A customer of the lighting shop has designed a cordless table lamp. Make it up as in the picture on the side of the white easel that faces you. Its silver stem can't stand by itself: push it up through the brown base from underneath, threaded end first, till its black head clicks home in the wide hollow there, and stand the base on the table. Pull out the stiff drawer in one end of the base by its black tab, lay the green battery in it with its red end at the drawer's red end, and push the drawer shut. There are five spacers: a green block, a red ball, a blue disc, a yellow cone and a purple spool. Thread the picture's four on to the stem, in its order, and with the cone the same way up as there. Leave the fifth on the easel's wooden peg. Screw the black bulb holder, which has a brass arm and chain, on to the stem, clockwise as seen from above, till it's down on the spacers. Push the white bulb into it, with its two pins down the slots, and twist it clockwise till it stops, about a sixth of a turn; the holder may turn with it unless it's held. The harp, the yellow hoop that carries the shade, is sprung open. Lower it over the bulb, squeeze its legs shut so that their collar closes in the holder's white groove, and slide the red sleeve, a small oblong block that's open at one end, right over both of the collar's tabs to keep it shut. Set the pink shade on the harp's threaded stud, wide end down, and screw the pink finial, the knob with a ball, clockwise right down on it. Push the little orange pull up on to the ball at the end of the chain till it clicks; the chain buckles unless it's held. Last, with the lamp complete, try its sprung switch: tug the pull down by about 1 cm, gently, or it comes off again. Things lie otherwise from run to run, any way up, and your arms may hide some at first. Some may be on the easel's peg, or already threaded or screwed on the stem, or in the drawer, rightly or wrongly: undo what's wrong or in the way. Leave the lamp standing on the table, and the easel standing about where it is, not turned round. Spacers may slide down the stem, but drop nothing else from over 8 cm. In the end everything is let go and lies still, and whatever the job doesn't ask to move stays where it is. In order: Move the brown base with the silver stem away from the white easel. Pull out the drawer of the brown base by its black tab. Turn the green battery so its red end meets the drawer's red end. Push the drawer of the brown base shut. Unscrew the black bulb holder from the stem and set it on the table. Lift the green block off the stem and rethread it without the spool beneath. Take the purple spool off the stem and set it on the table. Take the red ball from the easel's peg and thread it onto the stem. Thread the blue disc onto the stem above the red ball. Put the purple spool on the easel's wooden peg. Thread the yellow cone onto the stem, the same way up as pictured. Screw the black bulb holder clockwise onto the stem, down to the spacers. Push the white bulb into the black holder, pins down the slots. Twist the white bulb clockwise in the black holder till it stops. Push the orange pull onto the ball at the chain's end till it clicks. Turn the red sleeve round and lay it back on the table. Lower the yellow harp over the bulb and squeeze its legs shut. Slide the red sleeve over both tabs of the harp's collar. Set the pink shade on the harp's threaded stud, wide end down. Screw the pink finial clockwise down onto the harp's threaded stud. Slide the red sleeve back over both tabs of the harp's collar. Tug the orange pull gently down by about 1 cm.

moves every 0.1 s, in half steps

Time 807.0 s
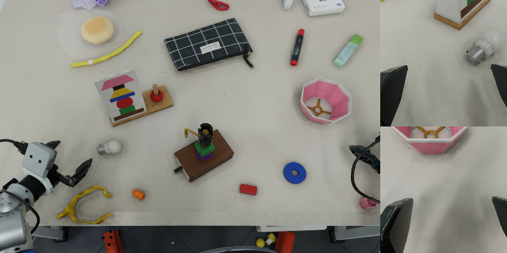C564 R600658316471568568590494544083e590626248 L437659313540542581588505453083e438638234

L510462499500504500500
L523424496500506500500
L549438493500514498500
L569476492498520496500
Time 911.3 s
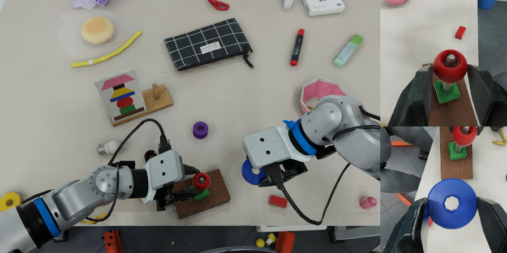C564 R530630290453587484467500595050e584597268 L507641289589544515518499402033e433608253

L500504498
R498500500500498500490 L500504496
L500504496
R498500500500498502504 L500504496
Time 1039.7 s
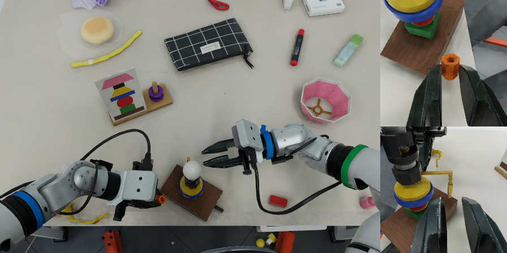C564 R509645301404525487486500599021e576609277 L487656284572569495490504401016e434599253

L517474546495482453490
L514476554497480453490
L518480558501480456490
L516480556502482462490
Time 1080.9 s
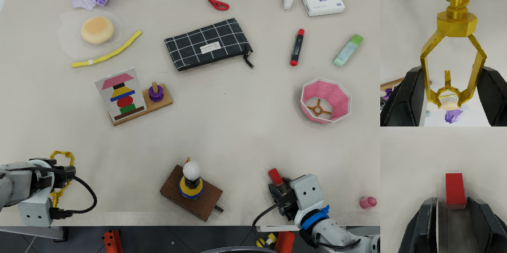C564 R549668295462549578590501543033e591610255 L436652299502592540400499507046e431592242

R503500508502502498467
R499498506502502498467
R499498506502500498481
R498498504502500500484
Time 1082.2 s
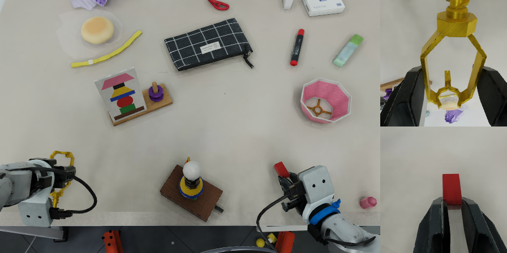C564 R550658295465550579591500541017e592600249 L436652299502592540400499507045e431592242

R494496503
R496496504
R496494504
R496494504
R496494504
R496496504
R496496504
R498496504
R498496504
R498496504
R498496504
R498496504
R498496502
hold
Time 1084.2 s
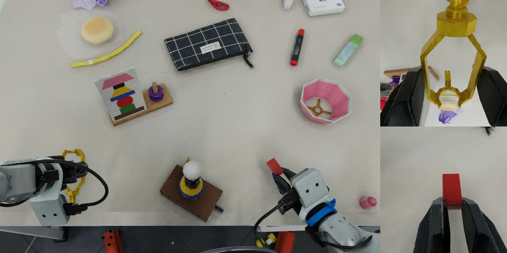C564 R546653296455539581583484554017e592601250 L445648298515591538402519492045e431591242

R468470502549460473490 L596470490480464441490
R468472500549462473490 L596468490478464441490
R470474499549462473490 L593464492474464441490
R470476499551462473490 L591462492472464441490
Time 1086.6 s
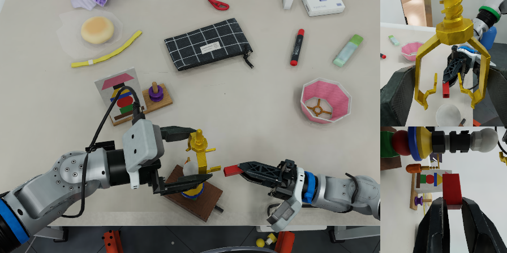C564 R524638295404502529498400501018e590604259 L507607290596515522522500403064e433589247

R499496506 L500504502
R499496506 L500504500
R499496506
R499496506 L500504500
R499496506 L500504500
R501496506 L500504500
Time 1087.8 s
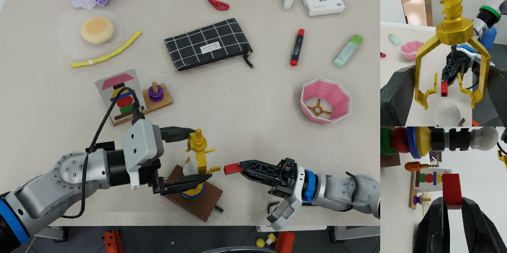C564 R524638295404502529498400500018e590604259 L507608290596514523523498403064e433590247

L500536500502502480500
L498548500506502485500
L500546498509502493500
L500546500508502499500
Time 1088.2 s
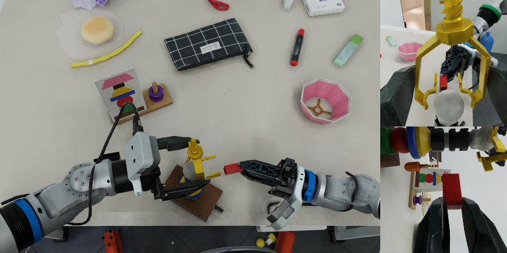C564 R524638295404502529498400500018e590604259 L507615290597506522522495403064e433594250

L500546498
L500534500
L498526498
L498524498
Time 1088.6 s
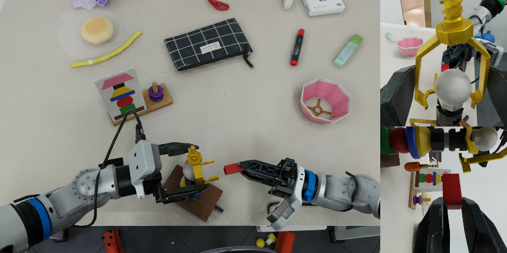C564 R524638295404502529498400500018e590604259 L507623291597506522522497403064e434599253

L498522498
L498518498
L498516498
L496516498
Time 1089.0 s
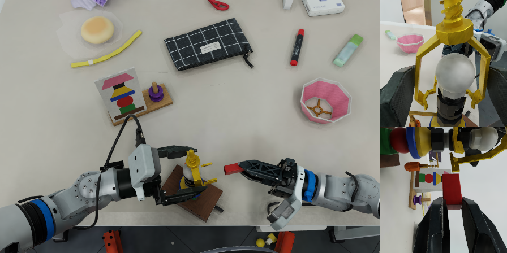C564 R524638295404502529498400500018e590604259 L507626291597506522522497403064e434601254

L496516496
L496514496
L500508496
L500502496
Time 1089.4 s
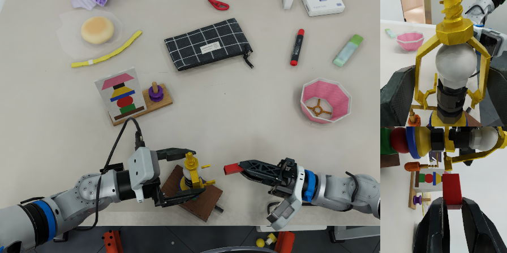C564 R524638295404502529498400500018e590604259 L506628291597506522522497403064e434602254

hold
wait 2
L498498496501500508500
L497498494501500512500
L499500494499500510460
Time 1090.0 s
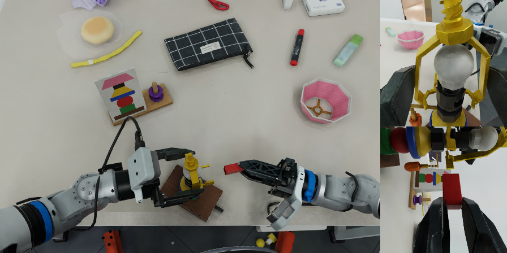C564 R524638295404502529498400500018e590604259 L506628290597509522523499403058e434600253

L500502496499500506460
L500502498500500502460
L500496498502502500460
L500496498502502500460
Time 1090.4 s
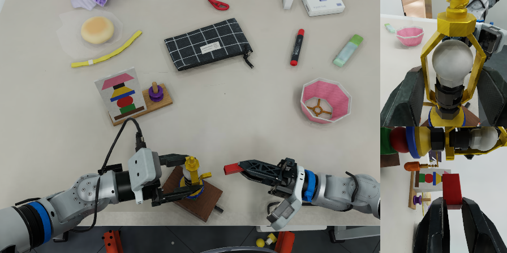C564 R524638295404502529498400500018e590604259 L506629290597511523523498403045e433600253

L500496500502502500460
hold
hold
hold
hold
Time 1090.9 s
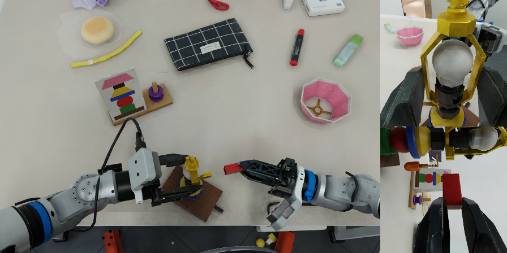C564 R524638295404502529498400500018e589604259 L506629290597511522523498403045e433600253

hold
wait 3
R490500497 L500500500
R484500496 L500502500
R481500494 L500504500
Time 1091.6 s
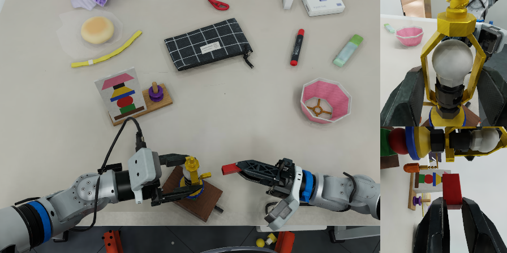C564 R523638295404502529498400500018e589605259 L506629290597512522522499402045e433600253

R487500494
R487500494500502498490
R487502494
R483502492
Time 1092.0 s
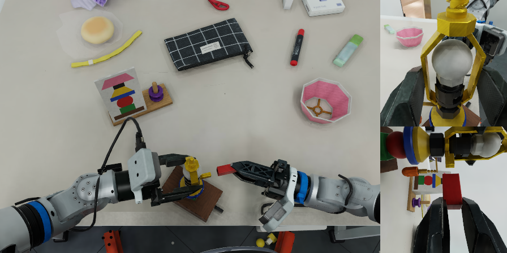C564 R521637295405502530498400499018e589605260 L506629290597511522522499402045e433600253

R485502492
R491502493
R494502495
R498502496
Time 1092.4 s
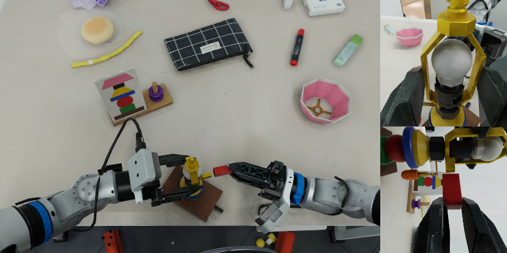C564 R519637294405502530497400499018e589605260 L506629290597511522522499402045e434600253

R498502496
R498502496
hold
hold
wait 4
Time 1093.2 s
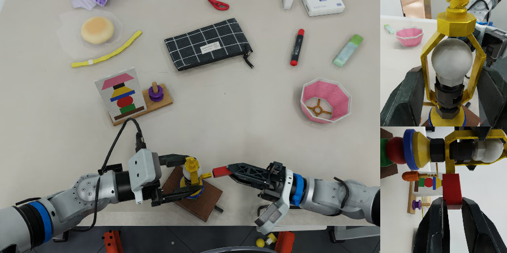C564 R519638294405502530498400500018e589605260 L506629290597511522522499402045e434600253

hold
hold
R500500498
R498500496
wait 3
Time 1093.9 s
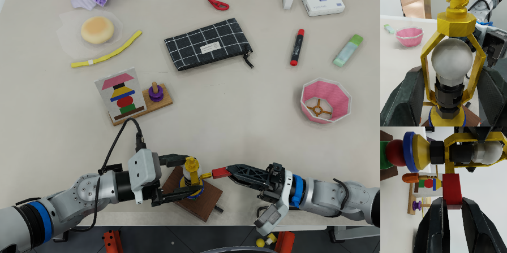C564 R519638293405502530498400500018e589606260 L506629290597511522522499402045e434600253

hold
R500500500500498498490
hold
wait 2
R498498502
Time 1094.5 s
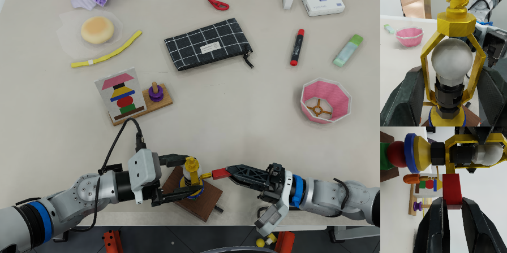C564 R519638293405503530497400501018e589605260 L506629290597511522522499402045e434600253

R492500499
R488500499
R484498496
R488498497
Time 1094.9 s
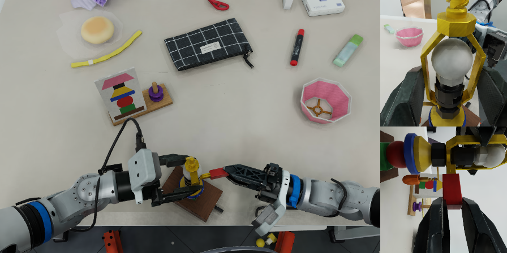C564 R517638293405503530496400499018e589606260 L506629290597511522522499402045e434600253

R494498497
R496498498
hold
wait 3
R492500497
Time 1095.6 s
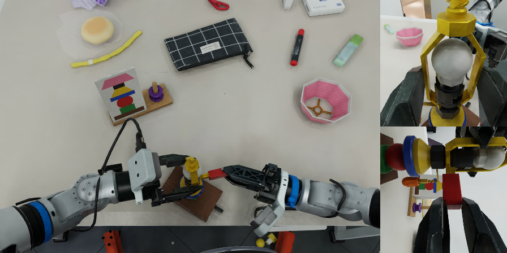C564 R517638293405503530496400500018e589606261 L506629290597511522522499402045e434600253

R488500497
R484500496 L502500500
R484500496
R484500496 L504500500
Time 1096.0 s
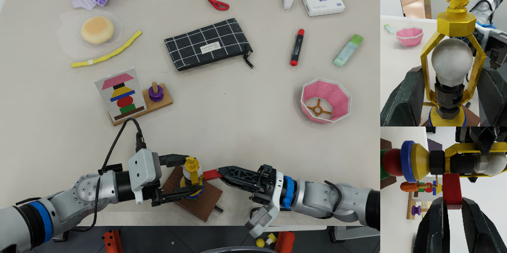C564 R514637293405503530497400500018e588607262 L506629290597511522522499402045e434600253

R484500496 L506500501
R487500494 L504500500
R489500493 L504500498
R491500493 L504500498
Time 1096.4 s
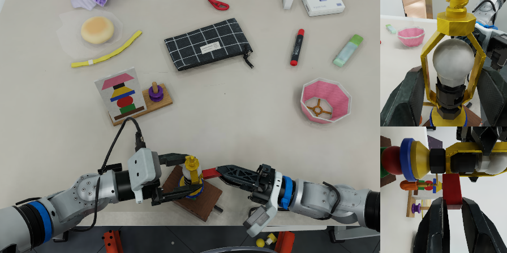C564 R514637293405503532496400499018e588607262 L506629290597511523523499403045e434600253

R491500493 L504500498
R491500493 L504500498
R491500493 L504500498
R491500493 L504500498
R491500493 L504500498
R494500495498498500490 L502500498
R500500500500500500490 L500500500
L500500500500500500514
L502500500500500500508
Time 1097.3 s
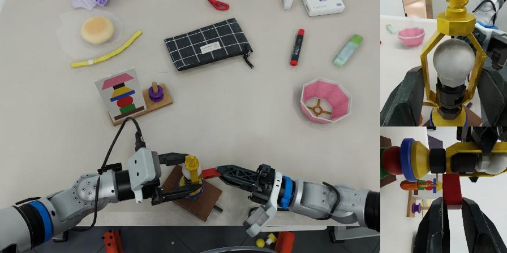C564 R514638293405504532496400500018e588607262 L505629290597511523523499403046e434600253

R496500498 L502500498500500500506
hold
hold
hold
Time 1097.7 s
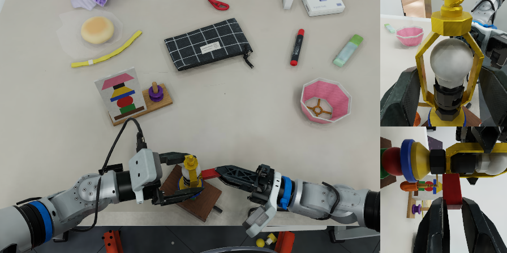C564 R514638293405503531496400500018e588607262 L506629290597511522522499403053e434600253

hold
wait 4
R500500500500500500514 L500498502500500500511
R500500500500500500512 L500498502500500500511
R500500500500500500510 L500500502500500500507
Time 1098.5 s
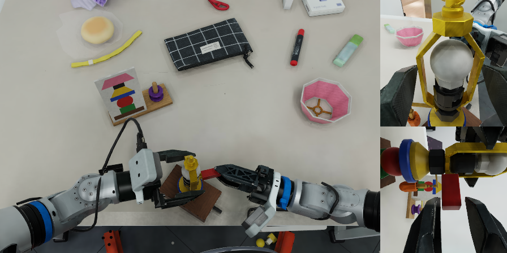C564 R513637293405503531497400499028e588607262 L506629290597511522522499403063e434600253

hold
hold
hold
R521502494 L486498498
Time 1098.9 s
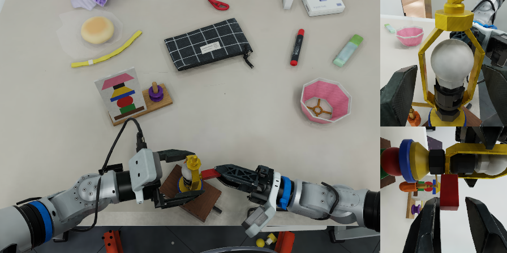C564 R514637293405503532497400499028e588607262 L506629290597511522523499403063e433600253

R536502488 L476496495
R542502484 L472496495
R536504486 L476498495
R523504490 L484500496
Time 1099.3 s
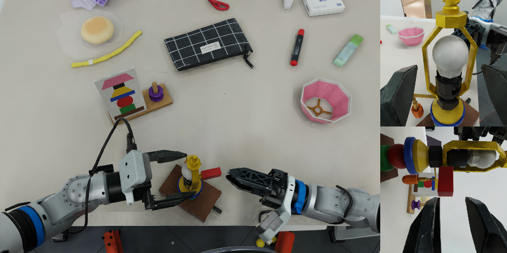C564 R520637291405502532497400499028e590604258 L502628289597511522522500402063e432599250

R513506495 L482500498
R504506498 L482502496
R504506500 L478500498
R504506500 L480500498
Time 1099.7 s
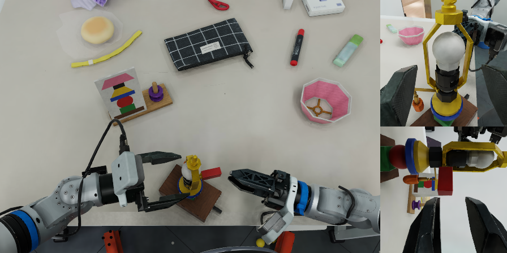C564 R520637291405502531497400499028e590604257 L499628288597511522522500402063e431599248

R504506500 L480500498
R504506500 L480502498
R504506500 L484502498
R504506500 L490502501
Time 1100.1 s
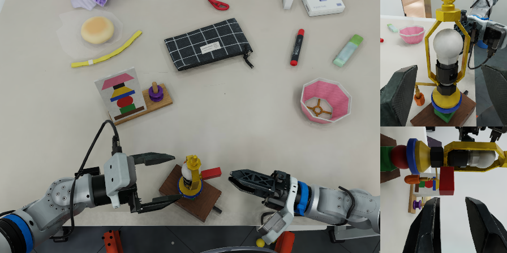C564 R520637290405503531497400500028e590604257 L497627288597511522522500402063e431598247

R504502502 L496502502
R502502502 L496502502
L496502502
L496502502
L498502502
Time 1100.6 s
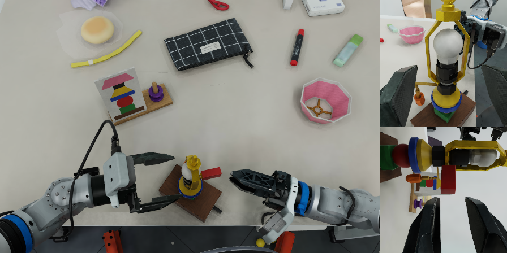C564 R521637291405503532496400500028e590604257 L496627288597511522522500402063e431598246

L498502502
hold
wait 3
R525506515503506488492
R551512532505512476492
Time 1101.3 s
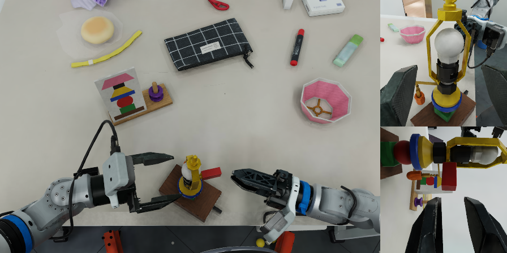C564 R523638292406506534493400499024e591603256 L496627288597511522522500403063e431598246

R553512532505512474495
R555514532503512474500
R561516535505512470500
R557514534505512474500
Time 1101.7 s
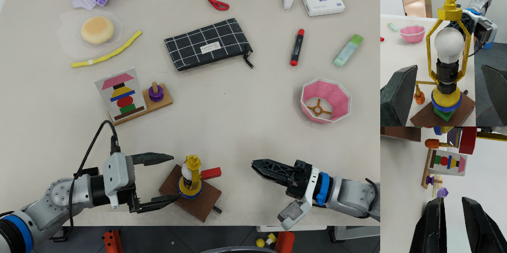C564 R533640298411520541477403498021e591599252 L496628288597511522523499403063e431598246

R559514535505512472500
R564514539505514470500
R560510537505514472500
R562510537505514472500
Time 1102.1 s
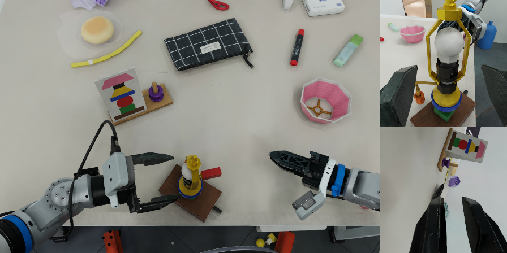C564 R543643303419533548461408498021e592598250 L496628288597511522523499403063e431598246

R568510540505516470500
R562508537507514475500
R564506537505516472500
R572506540505516470500
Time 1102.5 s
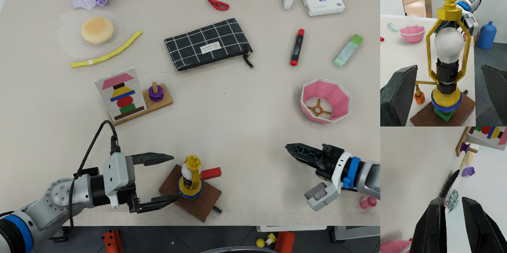C564 R554645308429545554447415501021e592597249 L496628288597511522523499403063e431598246

R566502537505516472500
R568504540505516472500
R570502540505518470500
R564500537507516475500
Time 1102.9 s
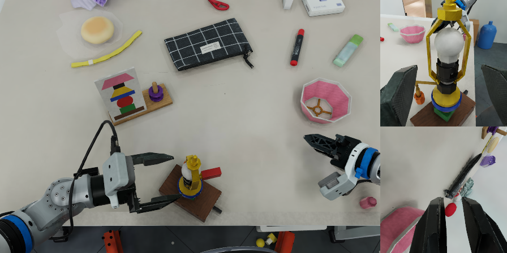C564 R565647314443555561434425505021e591597249 L496628288597511522523499403063e431598246

R566500537505516472500
R572502540505518470500
R562498537505516474500
R566498537505518472500
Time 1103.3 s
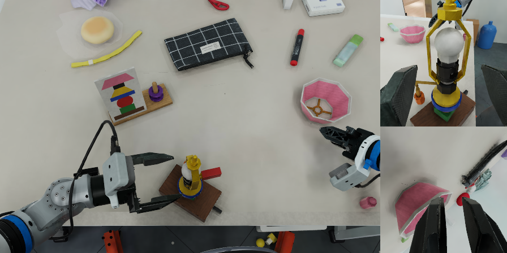C564 R575649319457562566424436511021e591597251 L496628288597511522523499403063e431598246

R572496542505522468500
R561494535507518475500
R557494534507518477500
R555494532507518477500
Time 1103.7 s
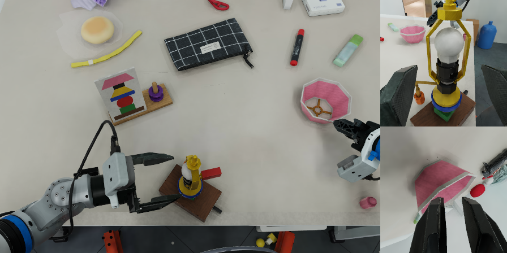C564 R584650323474566570416448518021e591598253 L496628288597511522523499403063e431598246

R555494534505518476500
R540492524506512483500
R534492522506510487500
R530492519506510487500
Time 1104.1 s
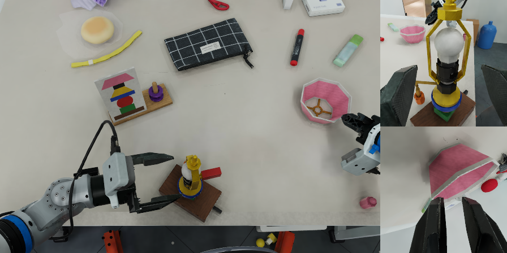C564 R590650327485568572413456522021e590599255 L496628288597511522523499403063e431598246

R530496519504512486500
R528494517503510488500
R526494517505510490500
R527494515505508490500
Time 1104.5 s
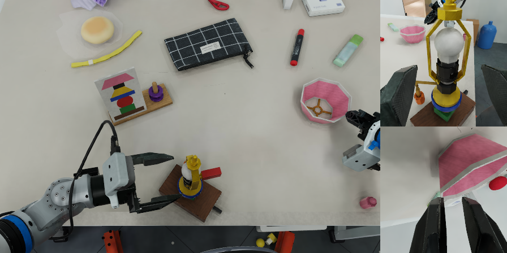C564 R593650329492568573412461526021e590599256 L496628288597511522523499403063e431598246

R525494515503508490500
R525496513501508490500
R519494510503508492500
R513492507504504496500
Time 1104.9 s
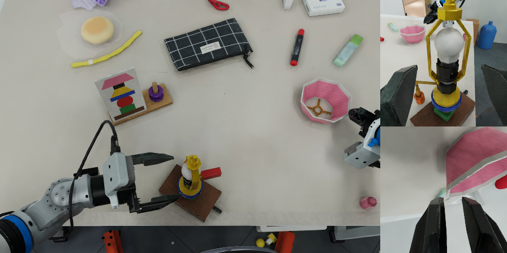C564 R595651331497568573411465528021e590600258 L496628288597511522523499403063e431598246

R510490505
R506494503
R508494501
R508494501
R508494501
R508494503
R508494503
R508494501
R508494501
R508494501
R508494501
R508494503
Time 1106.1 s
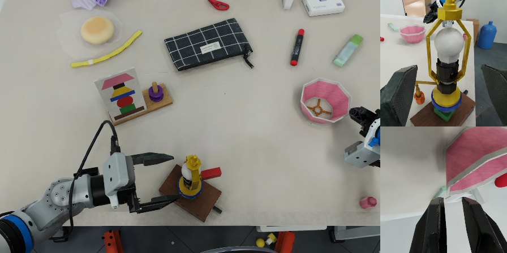C564 R596650331497567574411465528021e590600257 L496628288597511522523499403063e431598246

R506494503
R506496503
R504496502
R504496502
R504496502
R504496502
R504496502
R504496502
R504496502
R502496502
hold
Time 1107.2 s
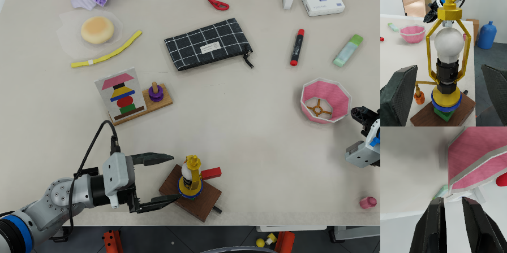C564 R596650331498567574411465529021e589601258 L496628288597511522523499403063e431598246

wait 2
R499516524
R499536548
R504532541
R515526526
